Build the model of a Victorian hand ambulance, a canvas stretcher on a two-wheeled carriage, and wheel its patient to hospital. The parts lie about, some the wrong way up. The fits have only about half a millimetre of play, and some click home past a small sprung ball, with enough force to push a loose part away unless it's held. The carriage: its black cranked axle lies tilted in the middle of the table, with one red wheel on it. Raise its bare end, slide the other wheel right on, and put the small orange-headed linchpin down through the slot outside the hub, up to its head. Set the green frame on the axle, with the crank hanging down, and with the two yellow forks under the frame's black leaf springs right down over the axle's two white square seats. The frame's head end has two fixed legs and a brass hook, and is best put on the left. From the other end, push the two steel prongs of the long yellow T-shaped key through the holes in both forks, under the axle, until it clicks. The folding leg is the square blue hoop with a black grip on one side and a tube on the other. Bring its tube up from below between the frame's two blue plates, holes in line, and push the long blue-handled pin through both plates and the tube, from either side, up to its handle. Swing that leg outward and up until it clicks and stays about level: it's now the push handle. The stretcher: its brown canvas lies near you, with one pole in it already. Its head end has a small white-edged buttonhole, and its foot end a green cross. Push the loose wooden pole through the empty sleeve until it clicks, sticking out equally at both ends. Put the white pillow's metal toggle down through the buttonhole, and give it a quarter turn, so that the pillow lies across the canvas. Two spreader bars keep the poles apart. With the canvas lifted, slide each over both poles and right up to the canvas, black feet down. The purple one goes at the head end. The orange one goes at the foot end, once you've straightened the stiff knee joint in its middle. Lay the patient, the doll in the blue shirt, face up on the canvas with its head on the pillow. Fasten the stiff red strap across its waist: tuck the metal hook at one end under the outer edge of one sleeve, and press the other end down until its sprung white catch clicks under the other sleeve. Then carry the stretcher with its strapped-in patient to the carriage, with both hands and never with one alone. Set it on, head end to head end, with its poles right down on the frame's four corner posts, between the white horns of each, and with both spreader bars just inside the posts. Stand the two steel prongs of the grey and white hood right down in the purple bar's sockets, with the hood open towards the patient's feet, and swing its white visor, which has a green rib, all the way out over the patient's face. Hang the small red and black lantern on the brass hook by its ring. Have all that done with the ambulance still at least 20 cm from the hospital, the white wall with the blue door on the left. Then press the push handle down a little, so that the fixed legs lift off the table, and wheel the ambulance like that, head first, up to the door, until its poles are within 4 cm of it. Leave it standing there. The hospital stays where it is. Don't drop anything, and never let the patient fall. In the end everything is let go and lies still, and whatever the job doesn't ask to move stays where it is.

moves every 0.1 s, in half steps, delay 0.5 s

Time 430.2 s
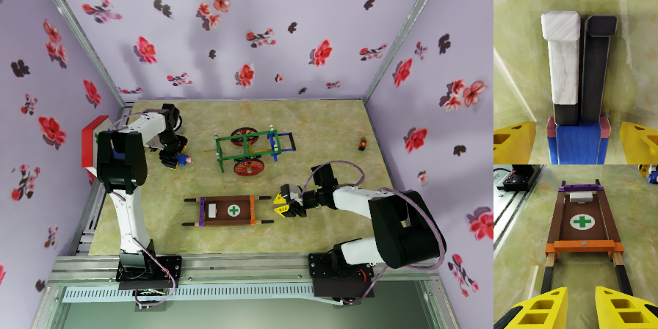C559 R527695324410543496496500600021 L434710380501600500526500597066

L502498499500500500460
L502498499500500500460
L500500500500500500460
L500498500500500500460
L500498500500500500460
hold
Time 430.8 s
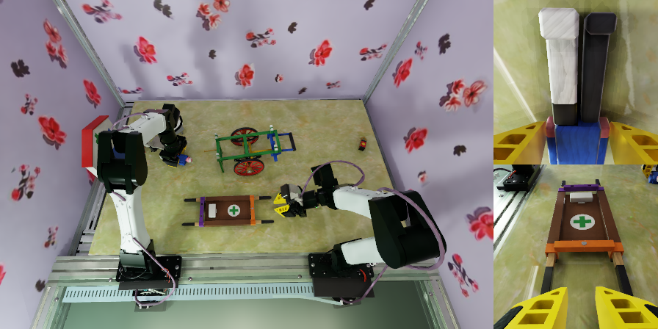C559 R527695324410543496496500600021 L434710379501600500526500596044

hold
hold
hold
L501472497
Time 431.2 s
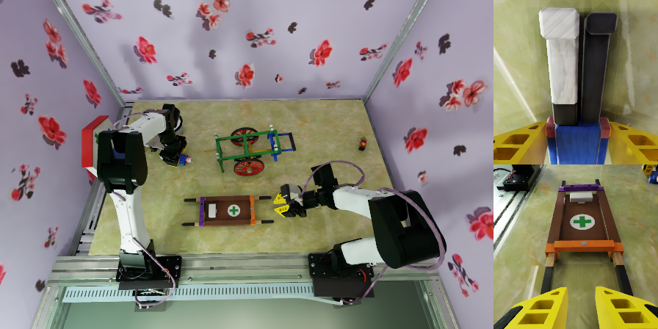C559 R527695324410543496496500600021 L434710379501600500526500596044

L501444497500502500490
L504428485501518502490
L507416477503532501490
L508422465504546500490
L508428461507554501490
L507442453504558500490
L506454451503560501490
L505458454503562501490
L506456455504562500490
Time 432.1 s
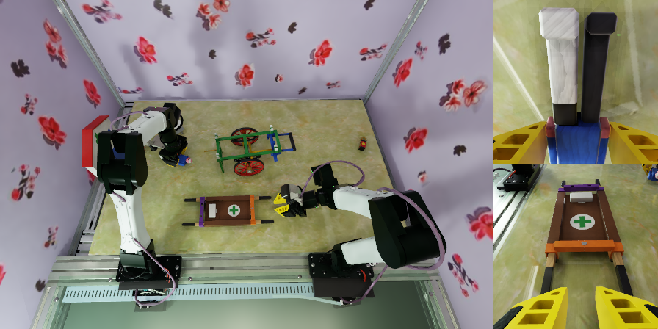C559 R527695324410543496496500600021 L436705377500600498536502593044

L508454459507562501490
L508454459509562500490
L508456461509562500490
L507456464509562500490
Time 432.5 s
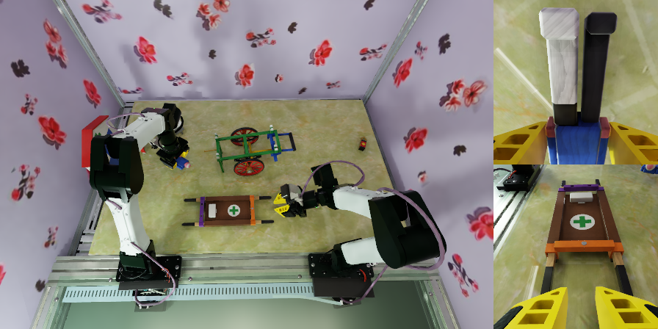C559 R527695324410543496496500600021 L437702369500600496561503579044

L511458466509562500490
L512460464509564500490
L514464463509564500490
L514464463509562500490
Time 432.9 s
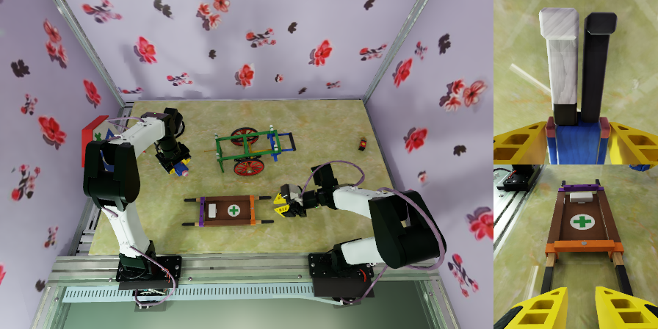C559 R527695324410543496496500600021 L439699362500600496579503561044

L516466464511562499490
L517466466510562498490
L520468467510562498490
L523468469510560498490
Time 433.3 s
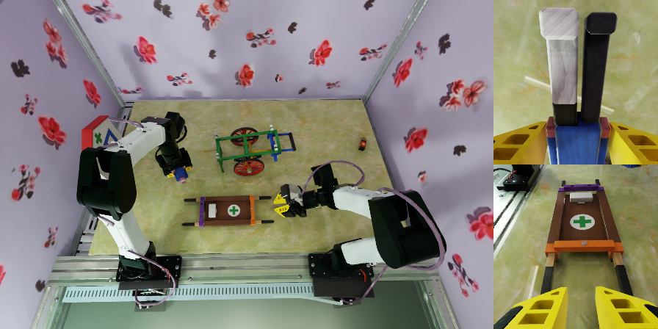C559 R527695324410543496496500600021 L442697355500600496594502533044

L526470466508560498490
L528470465508560498490
L527472463508560498490
L526472461508560498490
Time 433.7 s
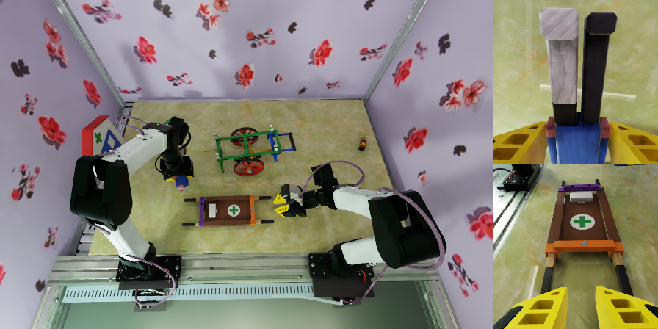C559 R527695324410543496496500600021 L445696349499600496600501509044

L527474463508560498490
L528474465508560498490
L529476467506558499490
L531476466505558497490
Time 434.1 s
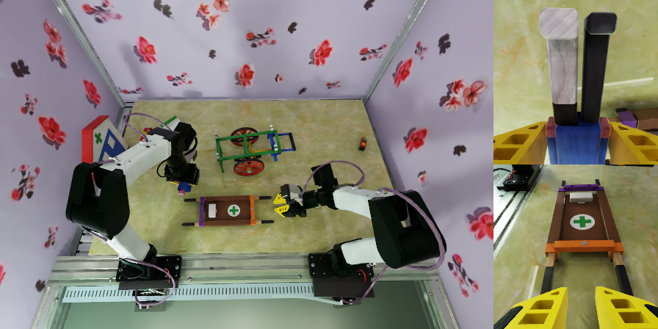C559 R527695324410543496496500600021 L451695343499600497598500480044

L531478468505558497490
L533478467505558497490
L537478470505558497490
L538480472504558498490
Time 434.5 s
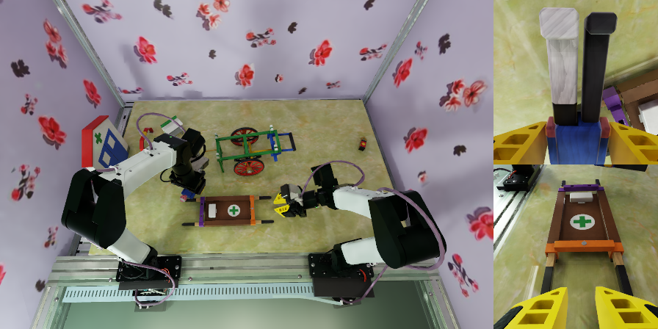C559 R527695324410543496496500600021 L456694338499600498588500453044

L539480475504558498490
L543480478504558498490
L547482483504558498490
L552482489503558497490
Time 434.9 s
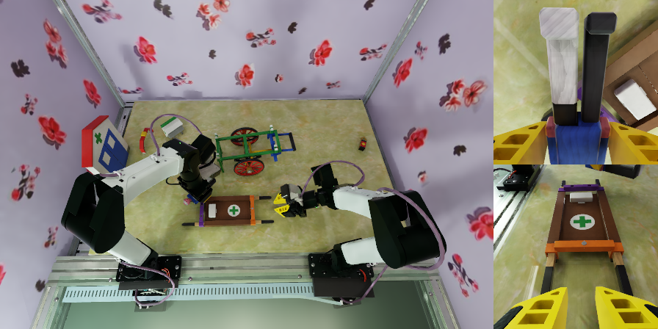C559 R527695324410543496496500600021 L463693333499600498572500430044

L557484494503558497490
L557486494503558497490
L554488493503554497490
L548490495503548497490
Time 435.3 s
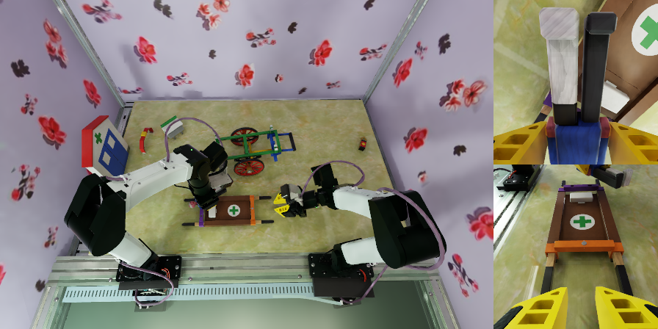C559 R527695324410543496496500600021 L470693328499600498549499413044

L539490499503540497490
L528496504503528497490
L519500509505520496490
L517502512504512494490
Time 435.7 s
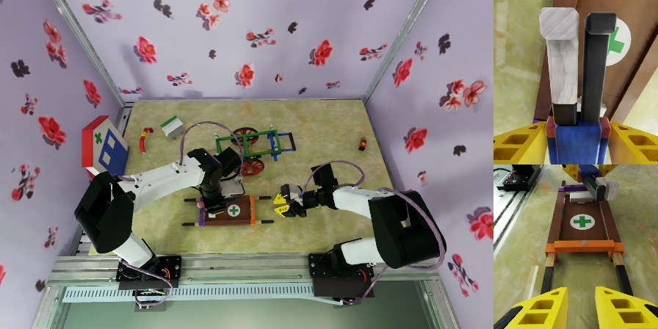C559 R527695324410543496496500600021 L479694325498600498523499403044

L515504513506510493490
L514508511504508494490
L512512508504508494490
L509512505503508497490
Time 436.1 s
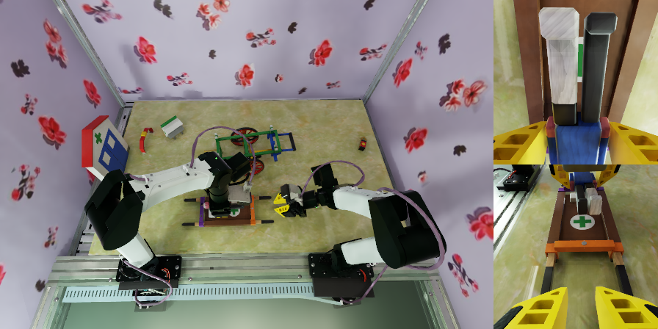C559 R527695324410543496496500600021 L482695323497600497509498400044

L506508504503506497490
L507502506503506497490
L507500506503504497490
L505498506503504497490
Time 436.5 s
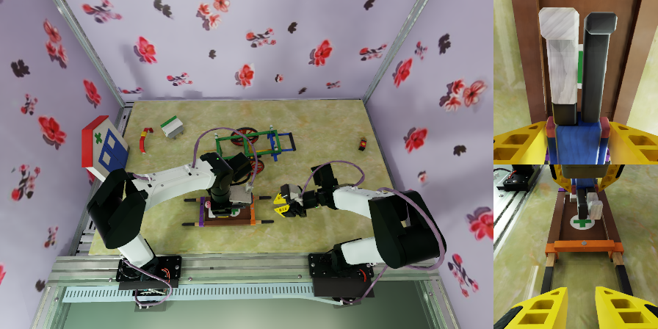C559 R527695324410543496496500600021 L484697324498600499507499400044

L504498505503504497490
L504498505
L502498504
hold
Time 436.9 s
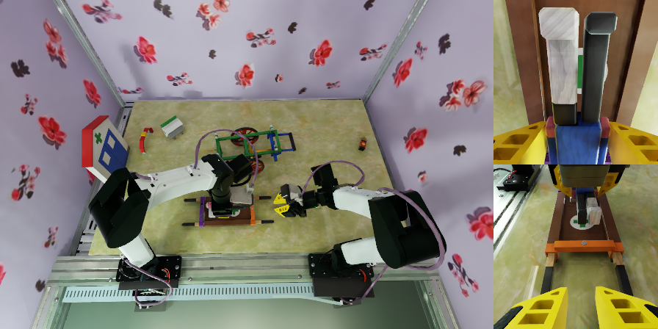C559 R527695324410543496496500600021 L484698324498600499506499400044

hold
hold
hold
L503508497501500497490
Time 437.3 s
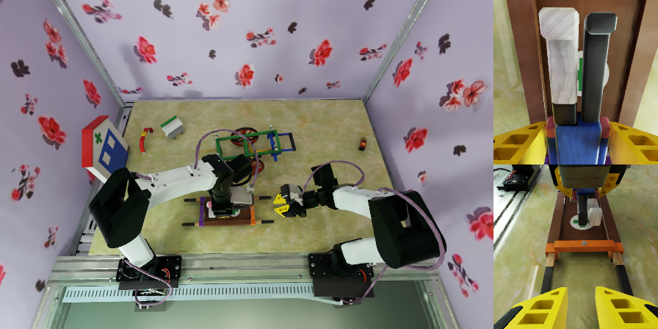C559 R527695324410543496496500600021 L484698325499600499504500400044

L508516494
L508516494502500495490
L514514496504500494490
L514516496504498494490
L513512499502498495490
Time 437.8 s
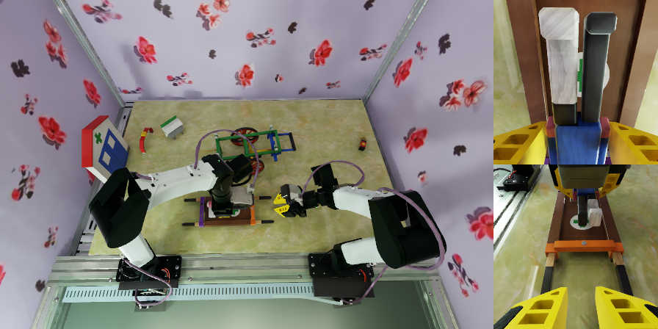C559 R527695324410543496496500600021 L484698325499600500503500400044

L511512499
L510512502
L506516499
L506518499
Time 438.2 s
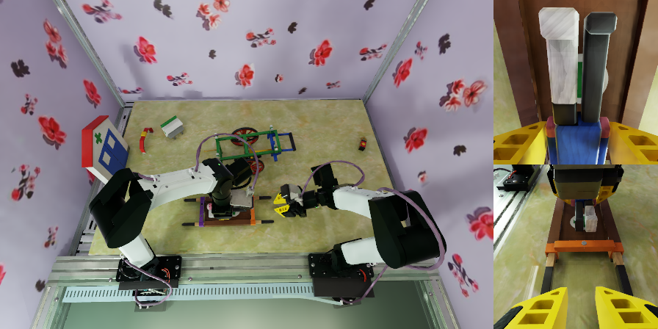C559 R527695324410543496496500600021 L484702324500600500502500400044

L505516497
L505512497
L504510498
L504508498
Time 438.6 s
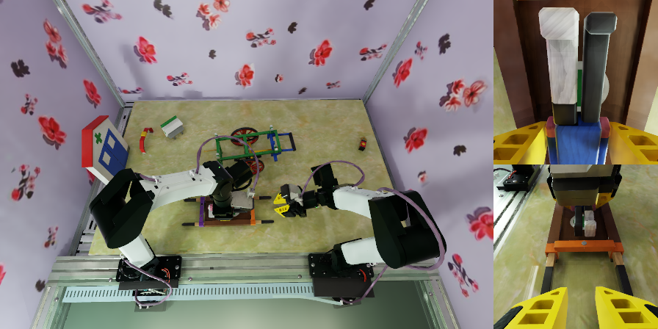C559 R527695324410543496496500600021 L485703324502600501502501400044

L503508497
L503508497
L503506497
L501504497
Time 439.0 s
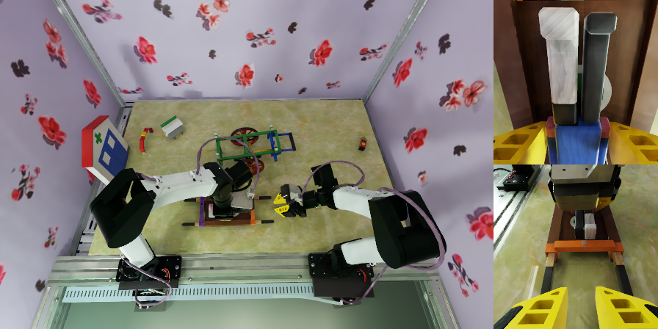C559 R527695324410543496496500600021 L486704324502600502502502400044

L501504497
L501504497
L501504497
L501504497
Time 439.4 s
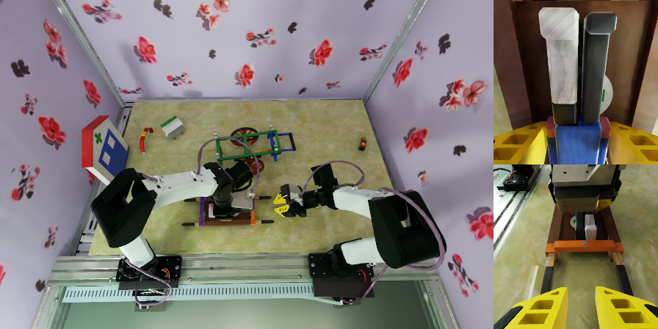C559 R527695324410543496496500600021 L486705324502600502503502400044

L501504497
L501504497
L501504497
L501504497
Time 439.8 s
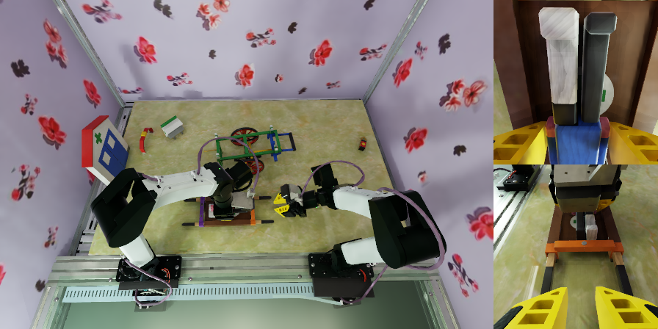C559 R527695324410543496496500600021 L486705324502600502503502400044

L501504497
L501504497498500501514
L501504497498500501507
L501504497497500499506
L501494502
L501494502
L501494502
L503494501
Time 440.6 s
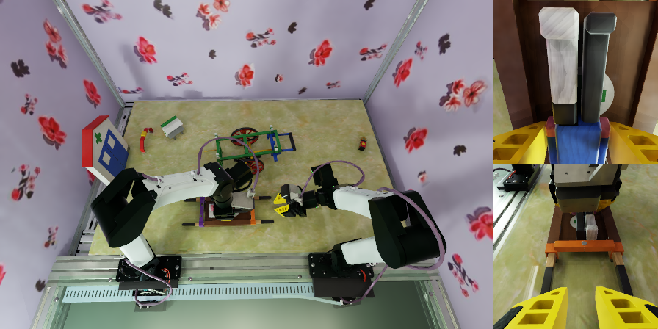C559 R527695324410543496496500600021 L486706323501600501503501400052

L503494501
L503494501
L502468499
L502442499
L487414510503496497500
L475392522506490495500
L438384551509472491500
L405390570509460491500
L381402586511450491500
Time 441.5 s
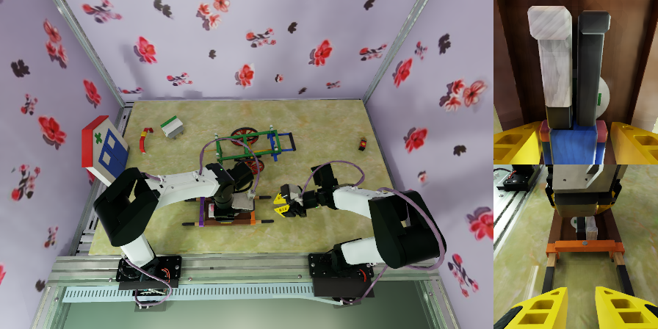C559 R527695324410543496496500600021 L486705323500600500503500400051

L377412587511448491500
L380420588515450489500
L382426592515450489500
L383436596516448486500
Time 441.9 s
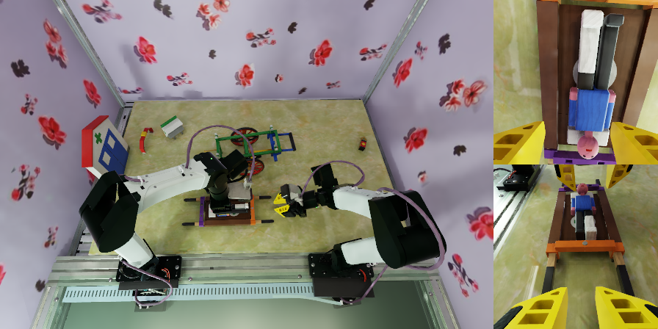C559 R527695324410543496496500600021 L480691331506600505517504401051

L383440600517448485500
L384456602517448485500
L386472606517446485500
L386490610517444484500
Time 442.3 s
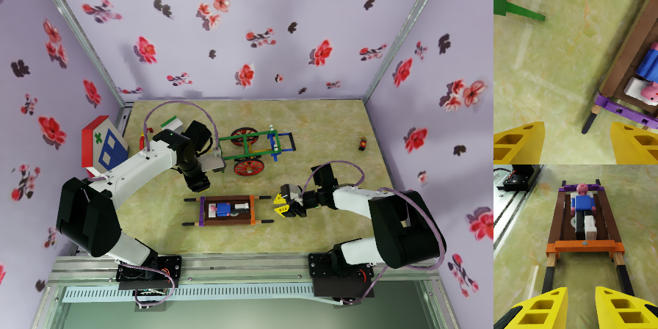C559 R527695324410543496496500600021 L457681349509599514552508415051

L385494619519442485500
L385500628523440483500
L385504632526438484500
L386516630526440484500
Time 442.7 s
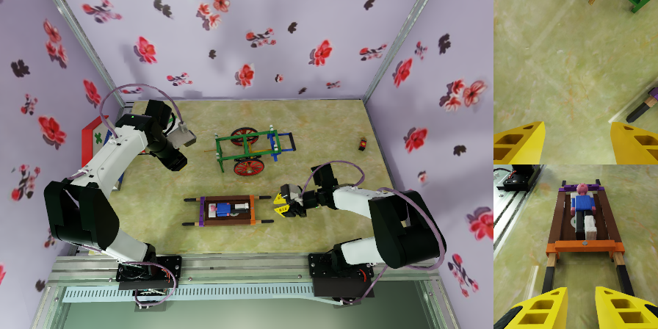C559 R527695324410543496496500600021 L436676363510597523576508435051

L387522627526440486500
L406524607524450489500
L426520592523458492500
L455502565520474495500
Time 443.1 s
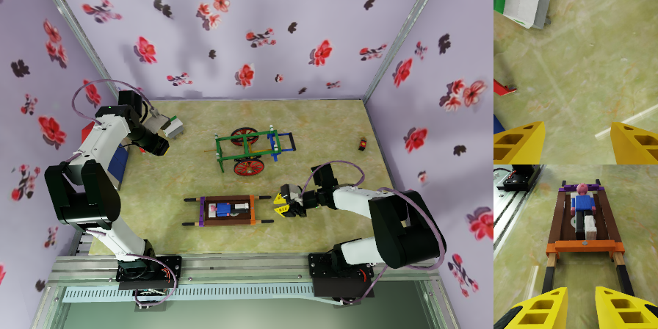C559 R527695324410543496496500600021 L419680378508595530591505459051

L473486547517486499500
L484476536515492500500
L486476531512494501500
L486480526512496501500
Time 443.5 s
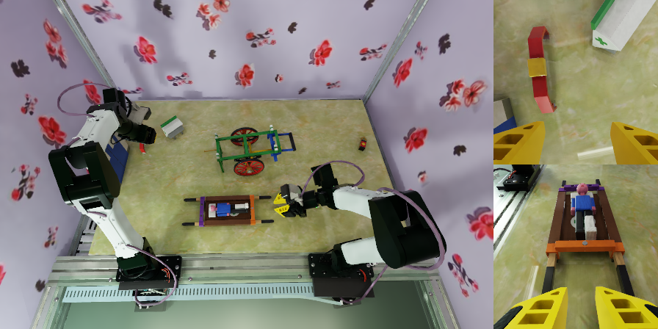C559 R527695324410543496496500600021 L404688391505593537599501486051

L487482524510496502500
L489488518508496503500
L491492513
L494498507
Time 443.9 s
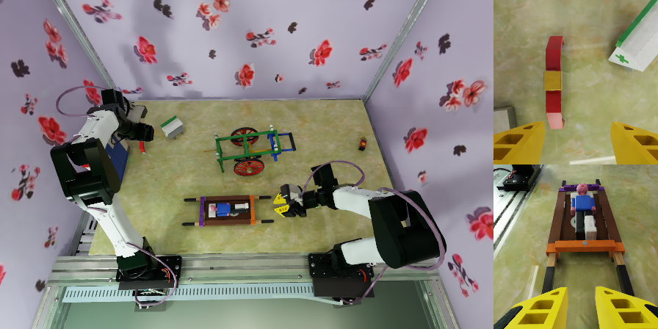C559 R527695324410543496496500600021 L403689394504591541600500491051

L496500502
hold
L497502497
L497502497
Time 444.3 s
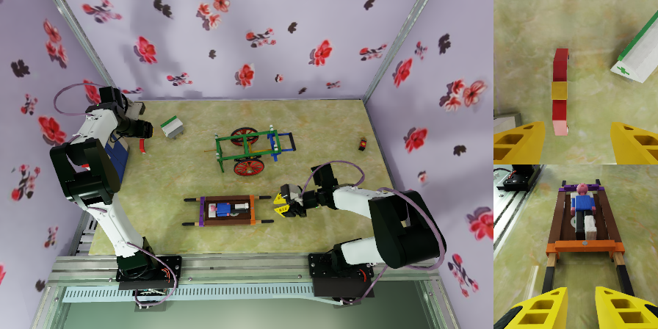C559 R527695324410543496496500600021 L402687397503590544600500492051

L497502497
L497502497
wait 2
L492518506498500501489
L485536516498502501489
L480548523498502501493
L481546526
L486530526
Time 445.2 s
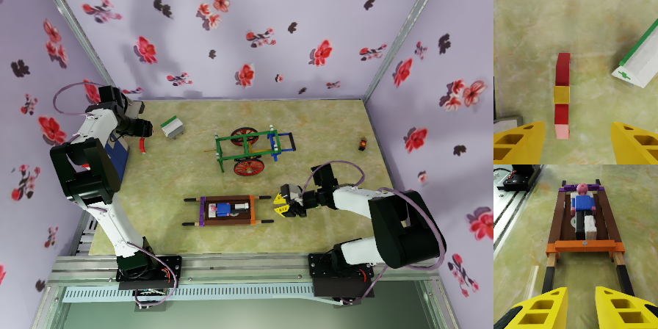C559 R527695324410543496496500600021 L401686397503589545600500492051

L490516527503504503500
L494508525505504502500
L496508520503504503500
L497508512
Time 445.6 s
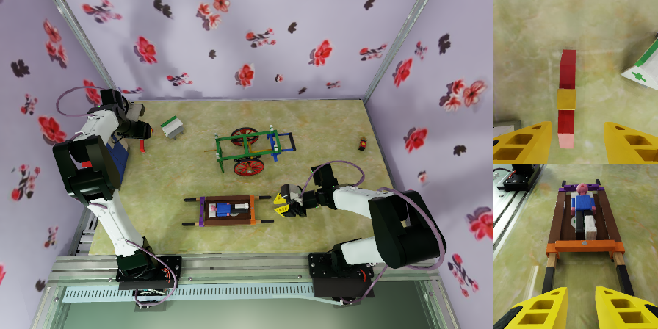C559 R527695324410543496496500600021 L399694399503591542600499494040

L499508512
L500510513
L500512513
L501512513
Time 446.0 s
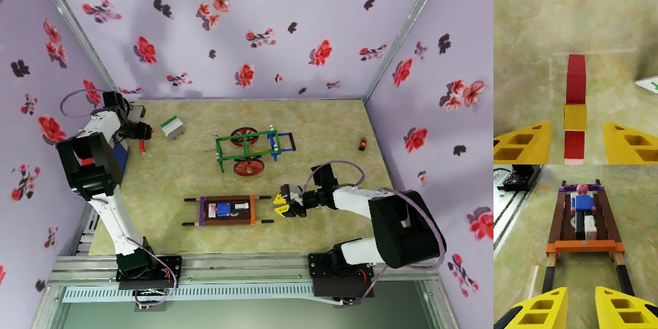C559 R527695324410543496496500600021 L398698402503590543600500494040

L501506511
L502500510
L503498507
L503496507
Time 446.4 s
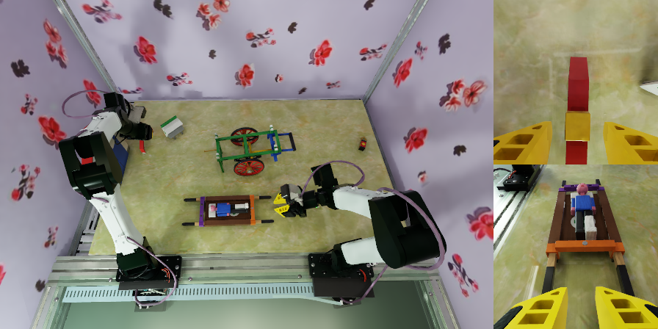C559 R527695324410543496496500600021 L397700403503590543600500494040

L503498505
L504498505
L504498505
L503500503
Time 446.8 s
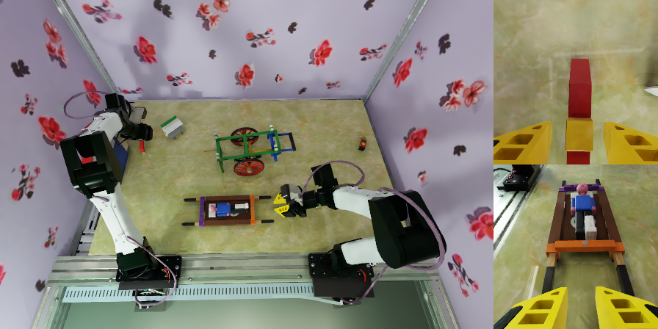C559 R527695324410543496496500600021 L397701403503590543600500494040

L503500503
hold
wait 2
L502500499500500500460
L502500499500500500460
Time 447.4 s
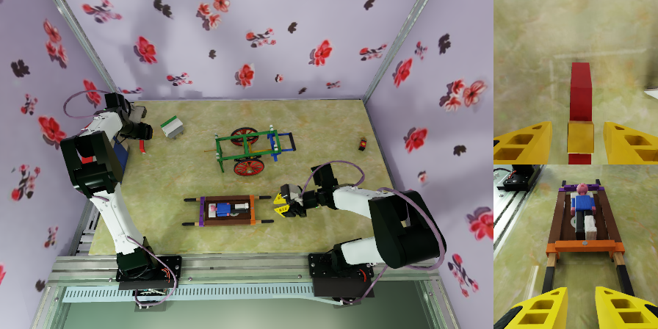C559 R527695324410543496496500600021 L397700404503590544600501493040

L499500498500500500483
L499500498500500500483
L499500498500500500483
hold
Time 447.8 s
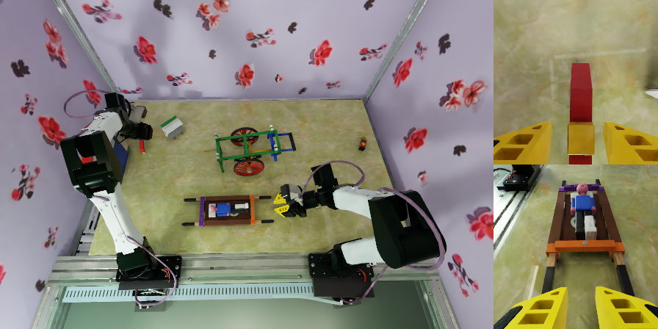C559 R527695324410543496496500600021 L397700404502590544600501493017

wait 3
L510476498
L519450498
L532432470
L547418443499498498490
L569416397497496499490
L585422368495494498490
L596436354495492498490
L599450357492490497490
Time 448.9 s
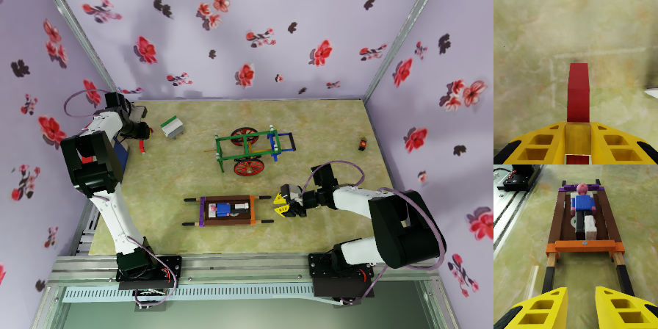C559 R527695324410543496496500600021 L398699404502590543600501492017

L600460359492488497490
L601466361490486498490
L604472362489484496490
L604476362488482497490
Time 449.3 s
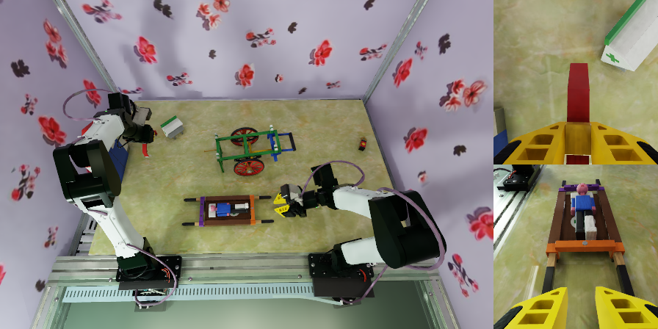C559 R527695324410543496496500600021 L411689388503591542599501490017

L605484366486480498490
L605492366484478499490
L608500371483476501490
L606504376483474501490
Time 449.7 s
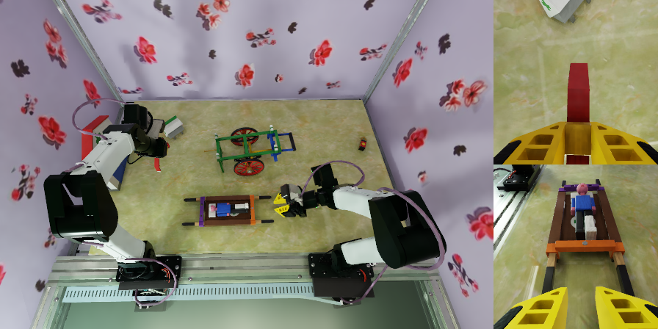C559 R527695324410543496496500600021 L429683368504592540599501489017

L605508388484472503490
L603510399484470503490
L607514422486468504490
L612516442488468503490
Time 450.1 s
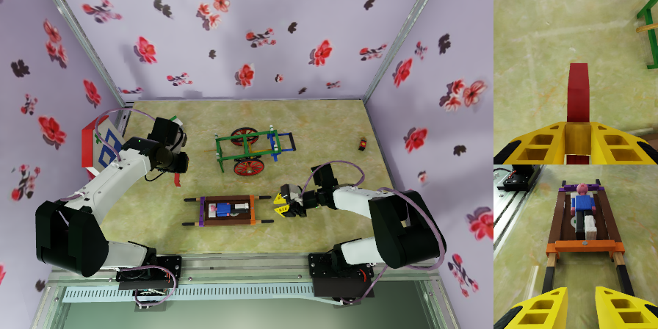C559 R527695324410543496496500600021 L455680349505593535599499488017

L584524468489470505490
L556530487489474505490
L516538501487478506490
L495542504485482505490
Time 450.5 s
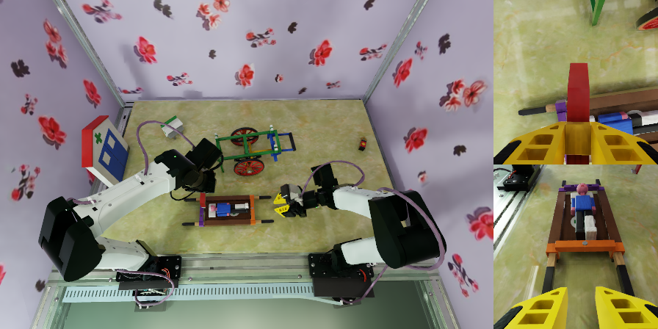C559 R527695324410543496496500600021 L475682334505596529599498489017

L489526501488488503490
L490512498491490500490
L493502494495492498490
L492500493496494500490
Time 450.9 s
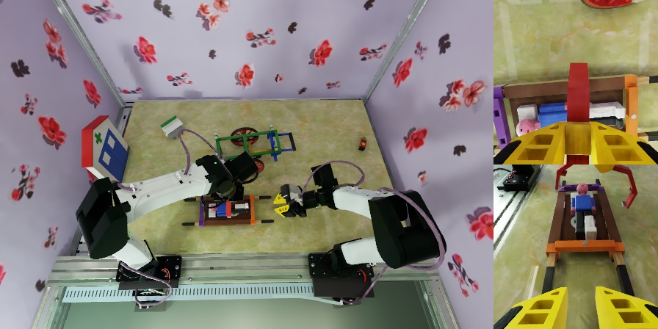C559 R527695324410543496496500600021 L490688331501597524600499497017

L490500493496494500490
L490500492494494501490
L490500493494494501490
L490500493
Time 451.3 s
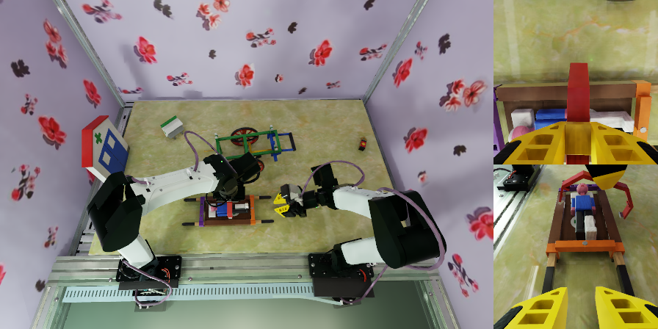C559 R527695324410543496496500600021 L490692332500598521600501499017

L493500494
L493500494
L493498494
L494498496
